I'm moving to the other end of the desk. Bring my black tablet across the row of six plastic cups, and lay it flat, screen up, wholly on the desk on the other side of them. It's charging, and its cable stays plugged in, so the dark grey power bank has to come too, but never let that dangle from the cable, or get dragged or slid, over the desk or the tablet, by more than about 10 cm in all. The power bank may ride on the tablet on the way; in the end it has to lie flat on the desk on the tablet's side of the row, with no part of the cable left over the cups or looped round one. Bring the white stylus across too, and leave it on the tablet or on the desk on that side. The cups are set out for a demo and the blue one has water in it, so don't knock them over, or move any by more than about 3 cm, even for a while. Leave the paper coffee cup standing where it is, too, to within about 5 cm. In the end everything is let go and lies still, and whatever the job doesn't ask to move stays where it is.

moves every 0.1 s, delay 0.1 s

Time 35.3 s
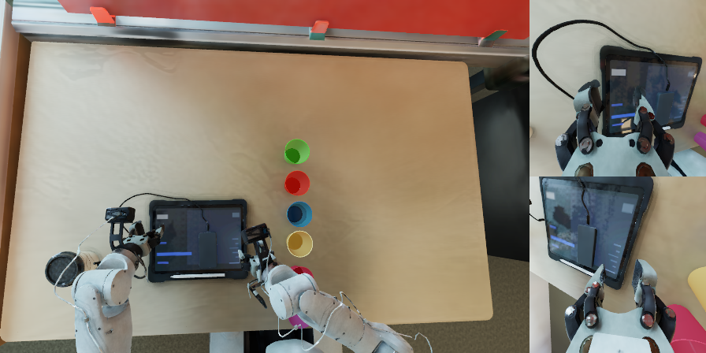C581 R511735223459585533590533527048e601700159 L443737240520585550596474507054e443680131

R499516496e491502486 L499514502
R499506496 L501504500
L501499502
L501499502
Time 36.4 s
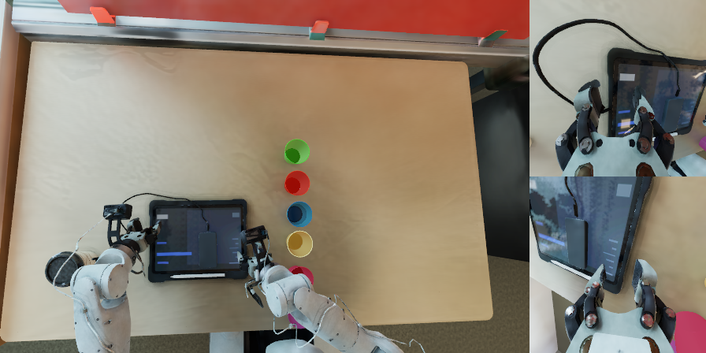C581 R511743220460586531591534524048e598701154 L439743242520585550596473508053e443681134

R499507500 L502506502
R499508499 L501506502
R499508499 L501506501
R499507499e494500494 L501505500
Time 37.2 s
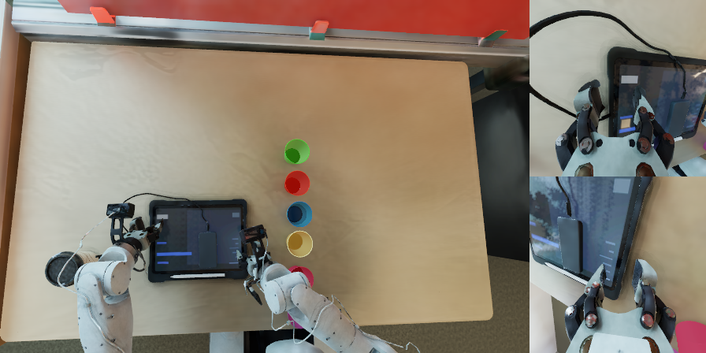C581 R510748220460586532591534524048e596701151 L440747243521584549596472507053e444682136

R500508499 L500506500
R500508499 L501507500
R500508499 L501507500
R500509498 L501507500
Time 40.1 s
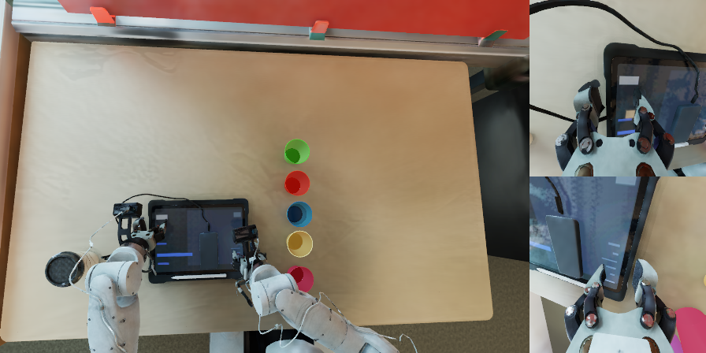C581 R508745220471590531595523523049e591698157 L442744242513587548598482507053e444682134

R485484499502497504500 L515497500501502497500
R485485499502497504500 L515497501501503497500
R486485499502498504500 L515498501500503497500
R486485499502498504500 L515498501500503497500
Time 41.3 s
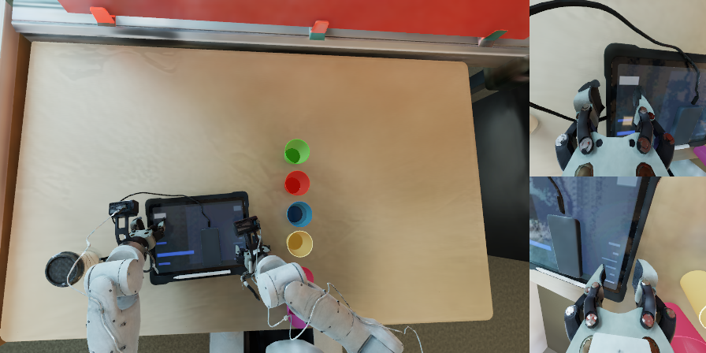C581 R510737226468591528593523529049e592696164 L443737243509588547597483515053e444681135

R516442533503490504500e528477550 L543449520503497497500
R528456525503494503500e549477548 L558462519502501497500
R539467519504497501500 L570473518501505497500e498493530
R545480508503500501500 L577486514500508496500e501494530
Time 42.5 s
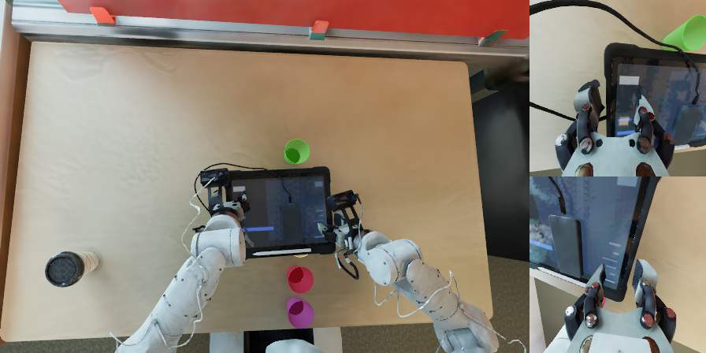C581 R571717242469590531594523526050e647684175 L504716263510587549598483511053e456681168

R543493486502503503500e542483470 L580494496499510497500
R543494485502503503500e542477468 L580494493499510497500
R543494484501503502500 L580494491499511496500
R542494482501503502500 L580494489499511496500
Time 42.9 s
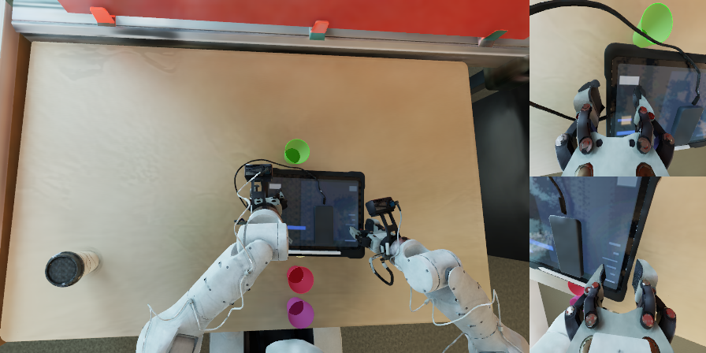C581 R594717239472590534596524517050e664677162 L530716265514587548598483502053e469682179

R542494481502504502500 L580493488499510497500
R543495479502504502500 L580493486499511497500
R542496478501504502500 L579492485499511497500
R542496476501504501500 L579493483499511497500
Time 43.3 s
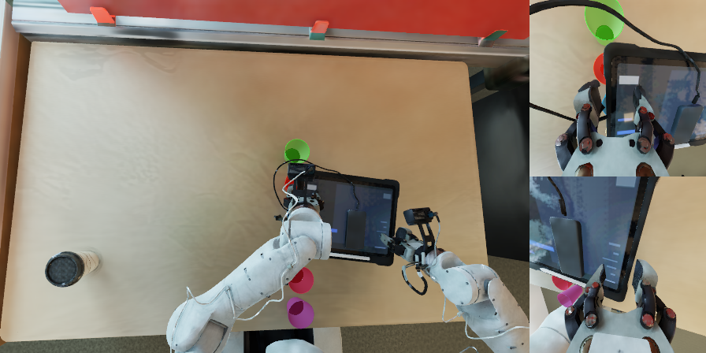C581 R617716233475590537597524507050e676666145 L556716264520587546598482492053e485680185

R542496476501503501500e511467456 L579492482499511497500
R540498474501503501500e496495452 L578492480499511498500
R539498474501504502500 L578492478499511498500
R535506472501504503500 L575501472499511497500
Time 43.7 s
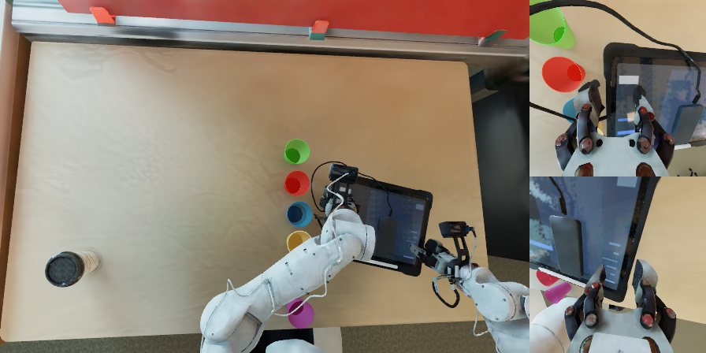C581 R639716225480590539597523498050e679658127 L581717262524587544597482482053e503677188

R531514472502504502500 L571510466498510496500
R518529471501502502500 L556526459497508497500
R508538473501500503500 L544537455497507497500
R497538478502498504500 L532539457496505497500
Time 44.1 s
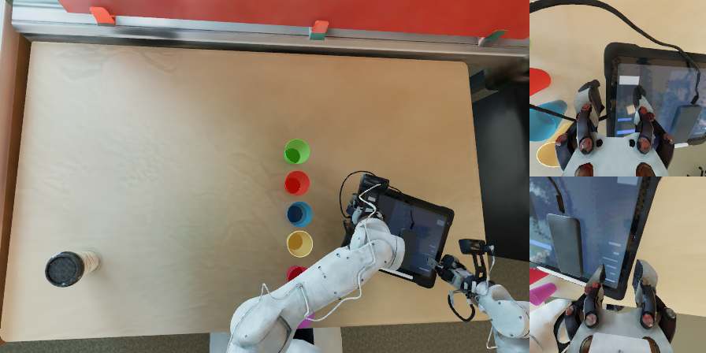C581 R655724215483590541597522491050e672663111 L600723257527586544595483474053e517674185

R492535482502497503500 L527534460496504496500
R488524490502497503500 L524523468497504496500
R486516495502497503500e492508495 L522515472496504496500
R485509503503497503500e494508499 L522508479497504495500
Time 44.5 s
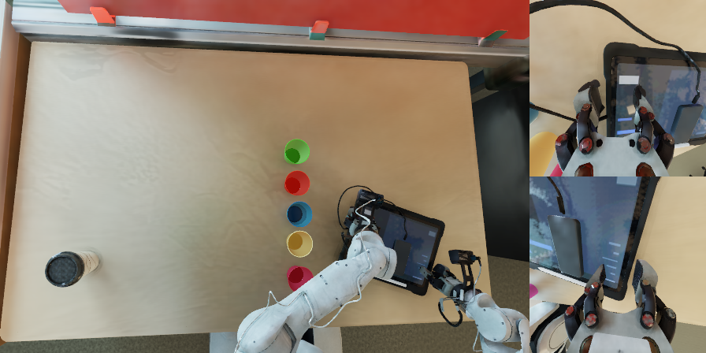C581 R659740205483590540597523490050e667665104 L604740247528586542595483473053e521679178

R484507508504497504500 L521506483497504495500
R485503509504496504500 L517503487497503495500e502498501
R486500508504497505500 L514500490497502494500e498499503
R486498507505497507507 L510497495498502494500
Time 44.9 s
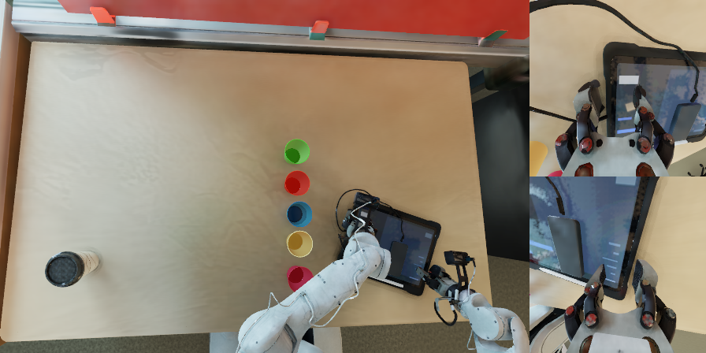C581 R660747203483590540597523489050e666667103 L605747245530587541594480473054e521680176

R488499506504498507500 L507498497498501494500
R493499504503499506500 L504497499498500494508
R495498504503499505500 L500498501498499495500
R500498502502500502500 L497497503499499497500
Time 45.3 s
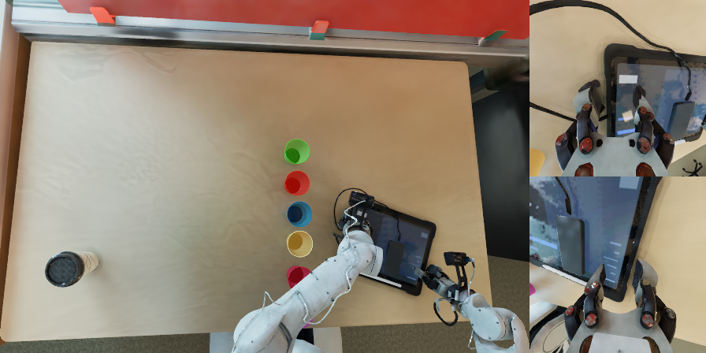C581 R659749203477588541595529491050e665668103 L604748246533586539594476474053e519681176

R504498500 L493498505e489500507
R503498500501500501514 L494499504500500500514e492499507
L496499504
R500500500500500500495 L501498501501500500495
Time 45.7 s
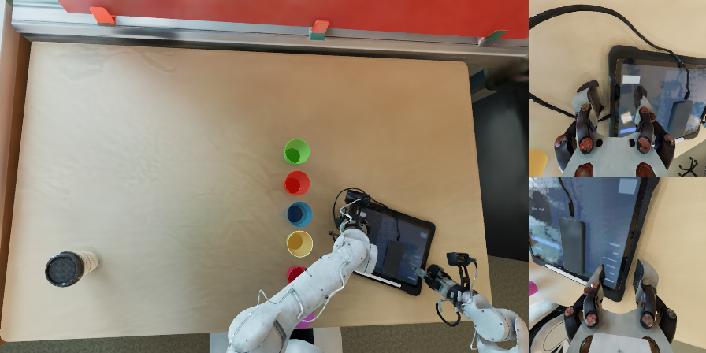C581 R659748203475587543594532491056e665668103 L602748247535586538593474475060e516682178

R499500500500500500487 L500498501500500500488
R499500500500500500491 L500498501500500500492
hold
hold
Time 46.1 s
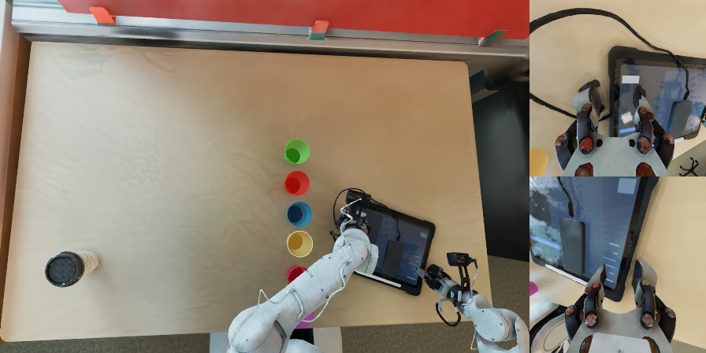C581 R659748203475587543594532491048e665668103 L602748247535586539593474474053e515682178

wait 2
R500492498 L495488495
R501485496 L490477490
R503477495 L485464483
R504472494 L481455478
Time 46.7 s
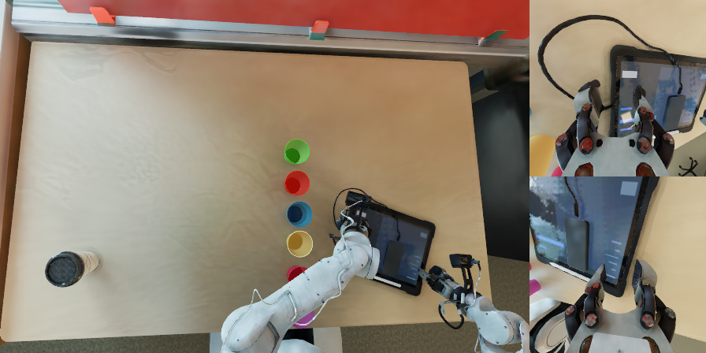C581 R660744202475587542594532491048e664666101 L599741244534586539593474475053e510683179

R498468498500501497506 L476450479502502499500
R491466502500503494506 L471448483503503499500e464503504
R477481511500504490515 L458460497505505499500e457506497
R468496519500505488512 L449473508506507497500
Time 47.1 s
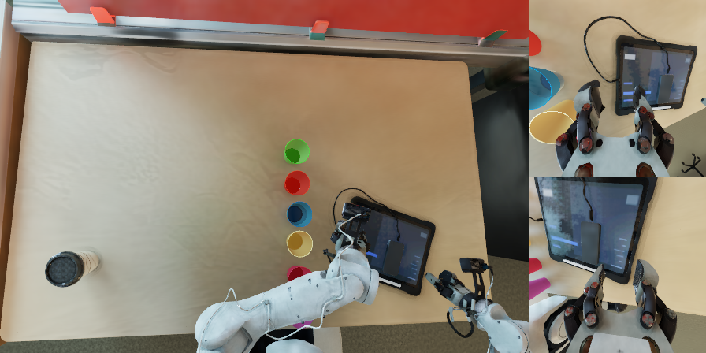C581 R658732202483589543596525486055e664664099 L588721237535585540592475471053e494685180

R460503523500504489517 L439486515507506499500
R461504524500504489511e518512538 L439488516508505500500
R463510522500503490514e515516543 L438490515508503501500
R466515521500503491509 L437491514507501501500
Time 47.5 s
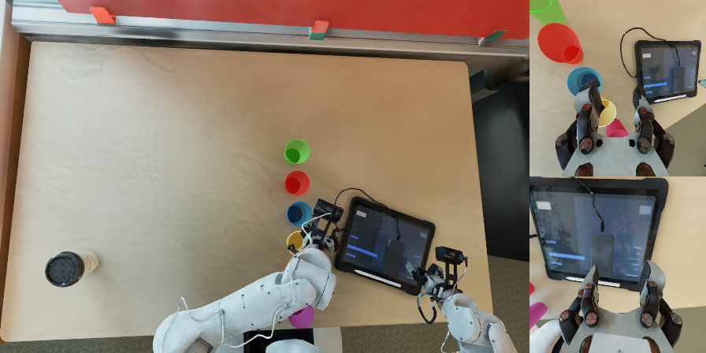C581 R645734210504590543597507476075e669667109 L564714241540580545589478460053e473685175

R478519515500502494508 L437492512507499501506e454495473
R487521510 L437492512507498501506e457494470
R496519504e484521499 L437494510507496502508
R499515502e481520493 L435494510507495502505
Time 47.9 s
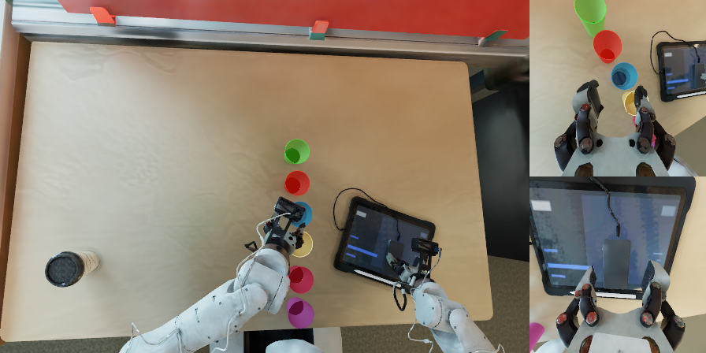C581 R637741214511590542597500474084e670672121 L542711245539576553589483458057e456683166

R499508500 L438495508506495502507
L439496508506493503505
L451497505505494502506
Re489510496 L461498503503496502500
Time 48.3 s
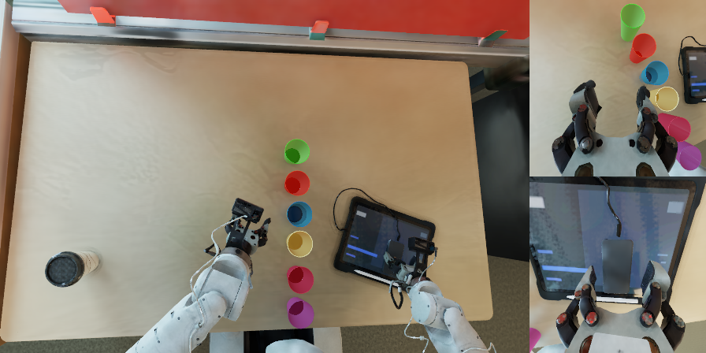C581 R637745214511590543596500474084e665677118 L514707249531570564593491464067e441676153

Re489510496 L479500501e494498487
L493501500e501503494
L500501498
hold
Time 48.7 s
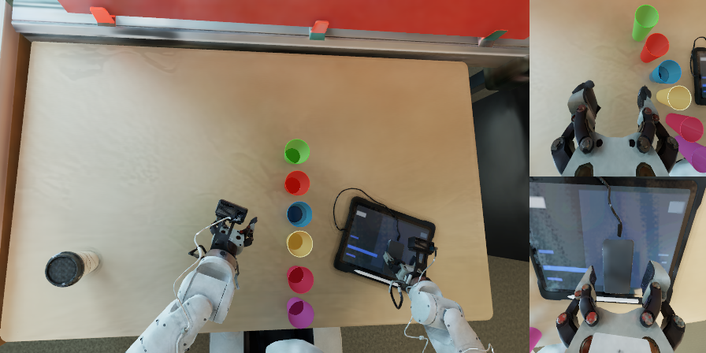C581 R636745214511590543596501474084e664679117 L507707250528569566594493467069e437674148

hold
hold
hold
hold
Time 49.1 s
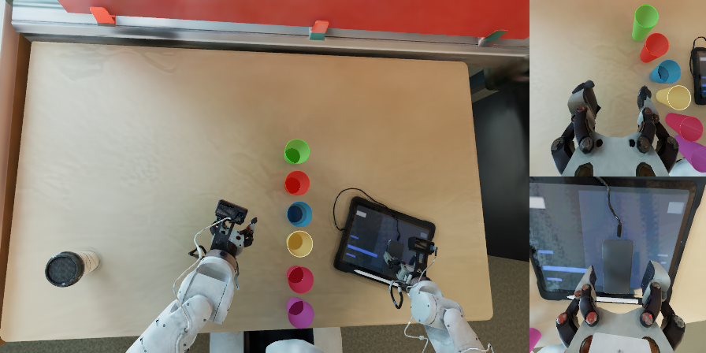C581 R637745214511590543597501474084e663679117 L507707249528569566594493467069e437674148

hold
R500506499500500499489
R499513497500500499489
R497510497499500500460
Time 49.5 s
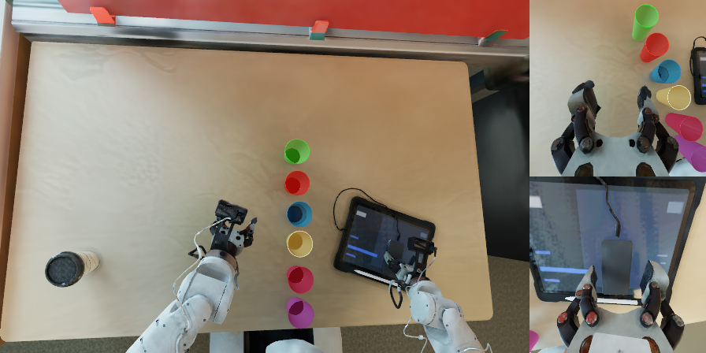C581 R637746214512590543596500474081e663680117 L507707249528569566594493467069e437674148

R498503498500500500463e494505497
R500500500500500500476e495504497
R500500500500500500481
R500500500500500500481
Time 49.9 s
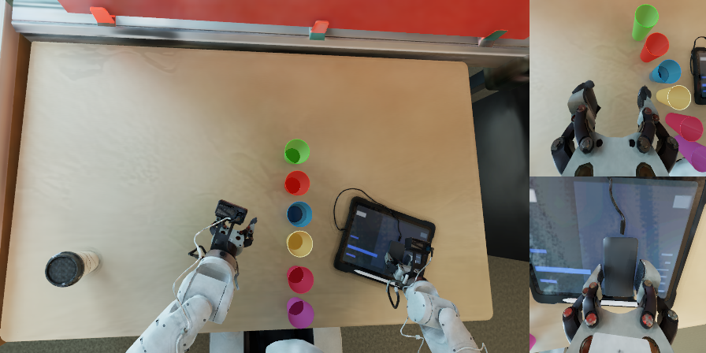C581 R636748214512590543597500474057e661681116 L507707249528569566594493467069e437674148

R500500500500500500481
R501486503
R502471507
R508461528502492500490
R513459545502486500490e516496533
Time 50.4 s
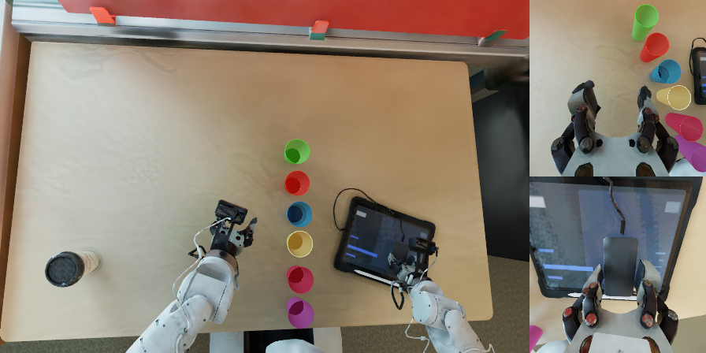C581 R636742215510591541597500476057e663680119 L507707249528569566594493467069e437674148

R522473559502481499490e514498544
R523488567502477499490
R526496569501476499490
R524495570502476500490
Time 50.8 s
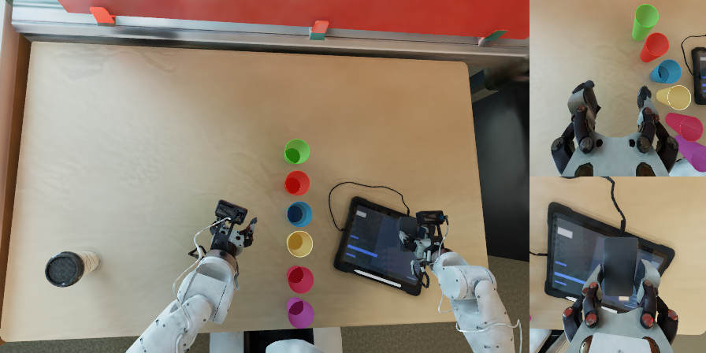C581 R642735238496591542600500508057e668678137 L507707249528569566594493467069e437674148

R525495569502477500490
R523496569501477500490
R518512560501482501490
R515527551502487501490
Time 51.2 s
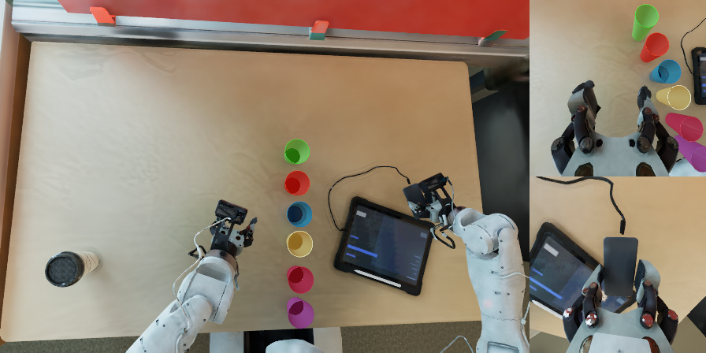C581 R650735261483591539591500541057e665678158 L507707249528569566594493467069e437674148

R508534528500494500490
R502529514
R499521505
R498516501
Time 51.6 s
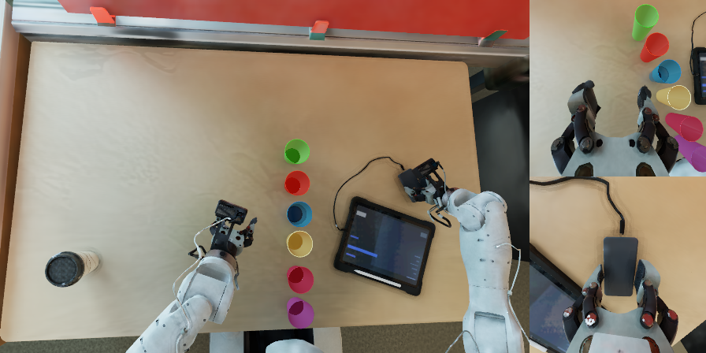C581 R654747275479590538586499551057e657677174 L507707249528569566594493467069e437674148

R499507502
R498501501
R498498502
R499499502
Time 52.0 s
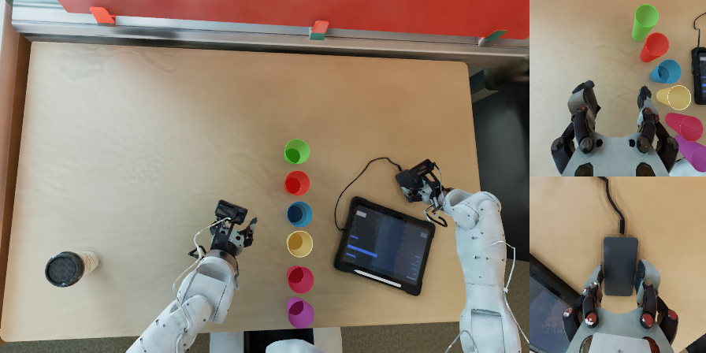C581 R654752275478590538586500551057e655677175 L507707249528569566594493467069e437674148

R499499501
R498499501
R498499501
hold
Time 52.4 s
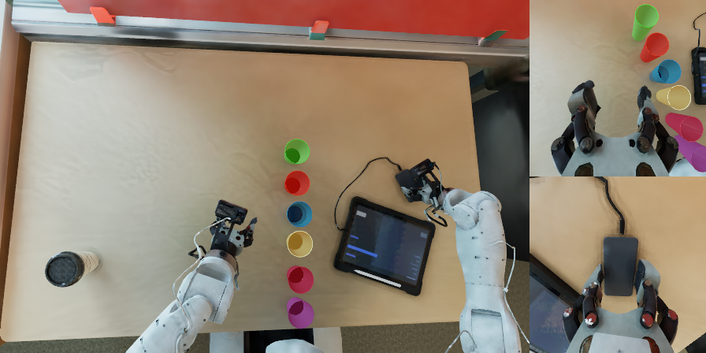C581 R654752275478590538586499551057e655677175 L507707249528569566594493467069e437674148

hold
R500500500500500500517
R500500500500500500517
R500500500500500500513
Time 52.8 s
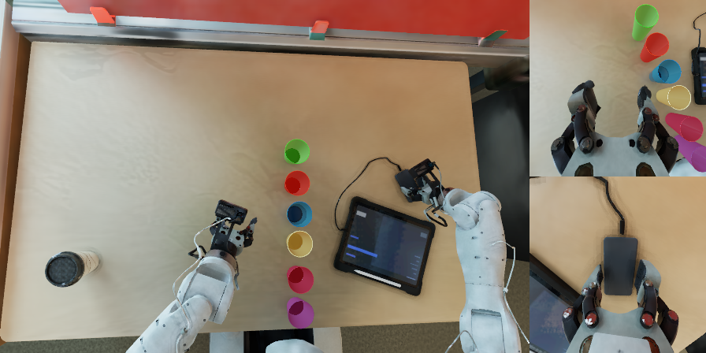C581 R654752275478590538586499551065e655677176 L507707249528569566594493467069e437674148

hold
hold
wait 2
R502487497
R504474493
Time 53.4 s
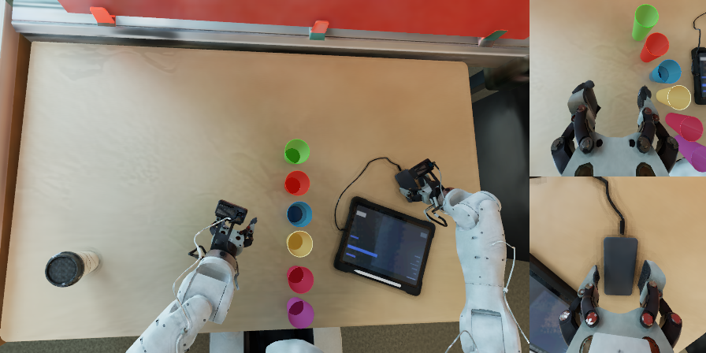C581 R653751275478590538586500551073e656677175 L507707249528569566594493467069e437674148

R508458489
R509450486
R515446482503501501500
R519446477505502501500
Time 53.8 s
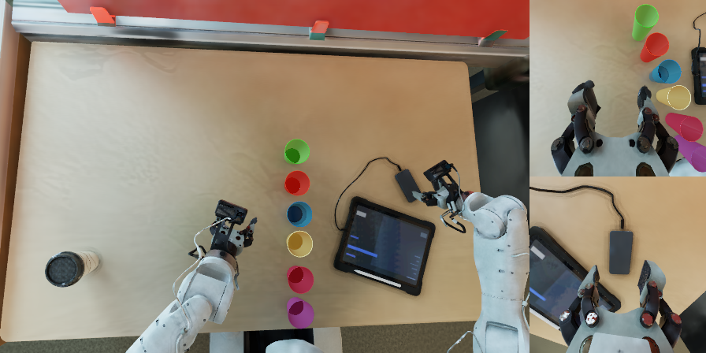C581 R656733270477589538586500551073e663674167 L507707249528569566594493467069e437674148

R530457467508504502506
R534465462511505504506
R539475456510506504507
R538479456511506504500
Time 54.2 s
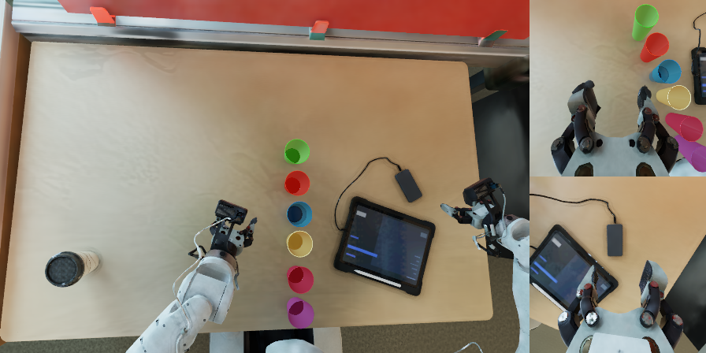C581 R667714259474581553589500545078e675667148 L507707249528569566594493467069e437674148

R532487463508505503505
R524492469506505503500
R513496484503503502500
R504500494
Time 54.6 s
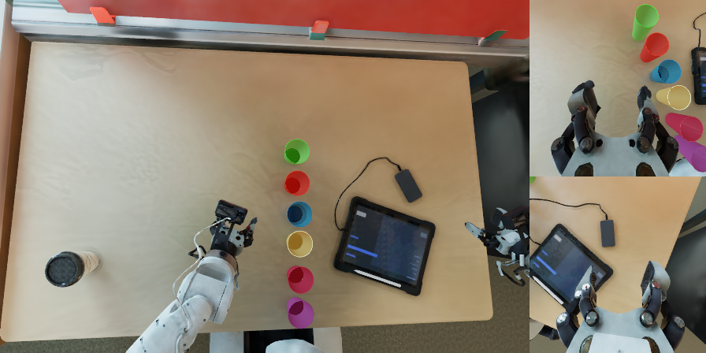C581 R679707247474572564592499539084e677664131 L507707249528569566594493467069e437674148

hold
hold
hold
hold
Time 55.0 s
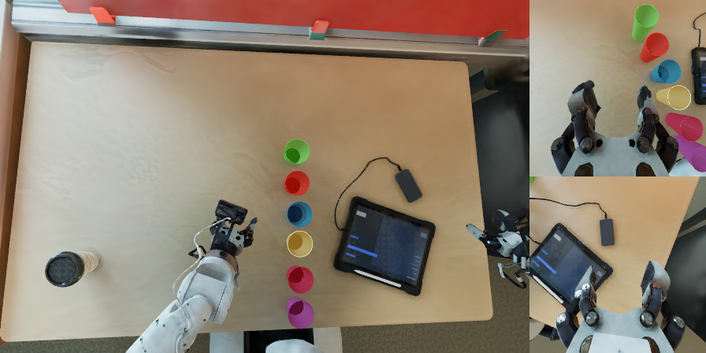C581 R680707246474572564592499538084e677665130 L507707249528569566594493467069e437674148

hold
hold
hold
hold
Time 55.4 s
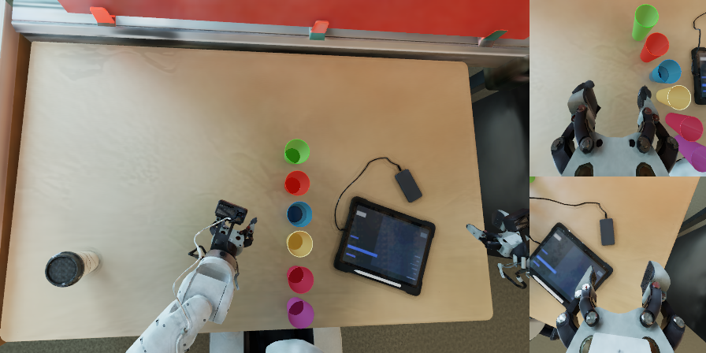C581 R680707246474572564592499538084e677665130 L507707249528569566594493467069e437674148

hold
hold
hold
hold
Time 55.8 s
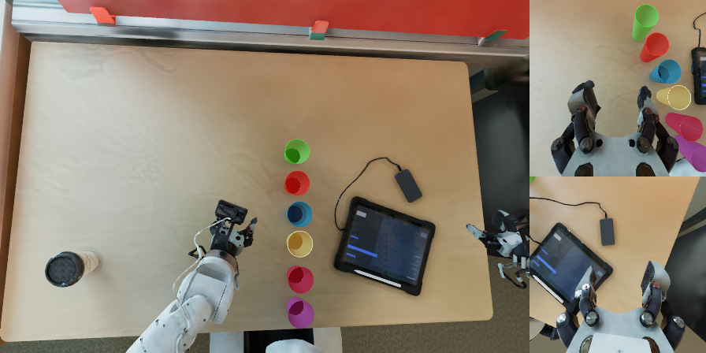C581 R680707246474572564592500538084e677665130 L507707249528569566594493467069e437674148

done
